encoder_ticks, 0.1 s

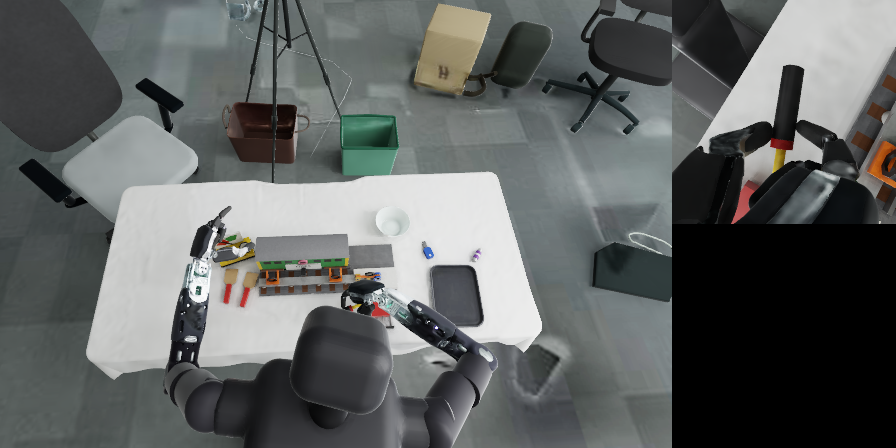R joints -49 -45 53 -103 13 20 45, 283 -39 82, -29 38 -88, 79 61 0, 21, tips 17 19 127, 21 70 146, 6 39 86, -11 34 83, -29 33 81. L joints -23 24 10 -90 -16 -10 -7, 457 279 247, 73 -66 -19, 64 56 52, 97, tips -35 -22 121, -43 99 140, -11 34 85, 6 36 82, 22 39 80. Camera -10 -12 1197, 46 2 -89, 7 -100 2
1489,1533,2653,877,2199,2280,2554,21,17,19,127,21,70,146,6,39,86,-11,34,83,-29,33,81,1784,2327,2161,1025,1866,1931,1966,97,-35,-22,121,-43,99,140,-11,34,85,6,36,82,22,39,80

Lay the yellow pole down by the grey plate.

1490,1488,2637,890,2176,2193,2572,0,17,19,127,21,70,146,6,39,86,-11,34,83,-29,33,81,1784,2327,2161,1025,1866,1931,1966,97,-35,-22,121,-43,99,140,-11,34,85,6,36,82,22,39,80
